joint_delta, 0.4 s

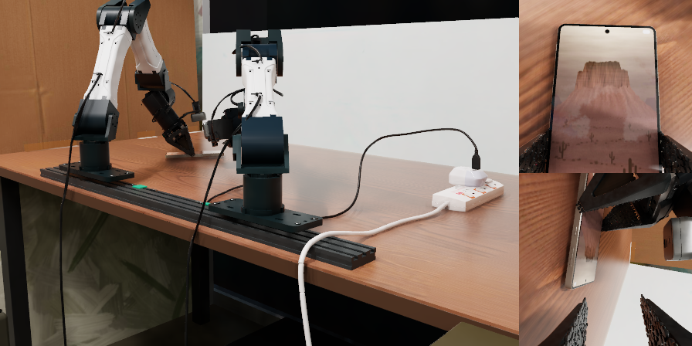R joints 46 149 109 18 -32 -104, 413 284 72, 18 92 -34, -2 35 94, 40. L joints 32 124 77 -36 36 69, 392 399 18, 41 -42 -81, -64 -77 7, 78. Camera -659 -873 286, 71 68 -20, 69 -72 0

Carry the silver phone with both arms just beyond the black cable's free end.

L541544560415621548478
